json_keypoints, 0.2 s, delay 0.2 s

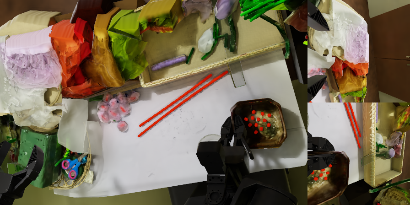R 291 -169 61, 64 -17 -75, -9 -99 14, 5. L 372 331 252, 79 -22 -58, -27 -96 -1, 94. Camera 394 -284 855, -1 37 -93, -24 -90 -36
{"right": {"points": [214.0, -148.7, 151.1, 291.7, -156.8, 59.2, 289.5, -181.0, 62.7]}, "left": {"points": [277.4, 356.8, 321.3, 356.2, 275.6, 251.6, 387.4, 385.6, 252.5]}}

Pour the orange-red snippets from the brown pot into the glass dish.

{"right": {"points": [213.6, -128.5, 194.7, 275.8, -126.3, 91.7, 272.4, -146.0, 91.1]}}
